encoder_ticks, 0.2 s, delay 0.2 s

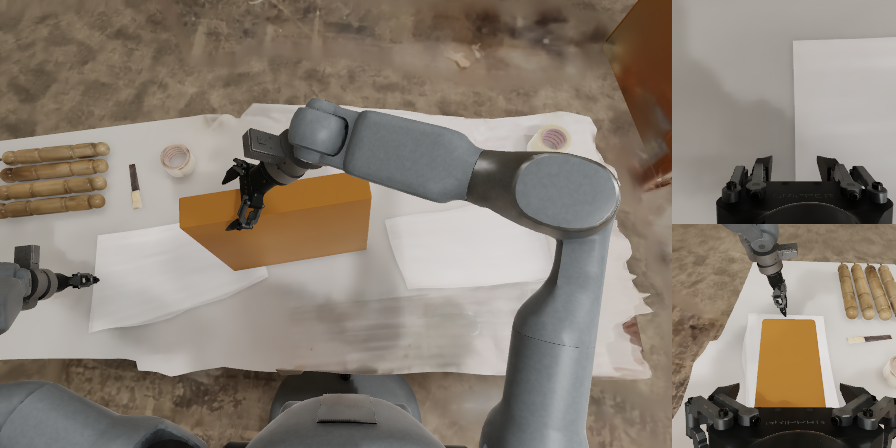R joints -137 -84 95 78 87 -20 -39, 443 246 377, -13 70 -70, 98 18 -1, 101. L joints 146 21 -32 -55 -116 17 28, 361 720 26, 24 3 -97, 12 -99 0, 47. Camera 140 3 1124, 34 2 -94, 1 -100 -2
488,1090,3132,2936,3037,1822,1608,101,3715,2291,1684,1423,727,2237,2365,47

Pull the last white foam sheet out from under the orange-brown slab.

452,1089,3156,2934,3006,1811,1621,102,3764,2303,1659,1442,708,2226,2370,46
